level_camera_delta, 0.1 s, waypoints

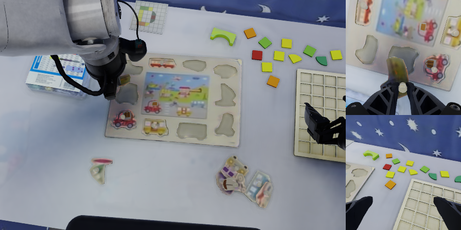R 311 662 250, -18 59 79, 98 3 20, 82. L -132 706 327, 2 100 0, 18 0 -98, 10. Camera 794, 0 94 33, 100 0 0

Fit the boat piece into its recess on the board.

L508514536500526502490
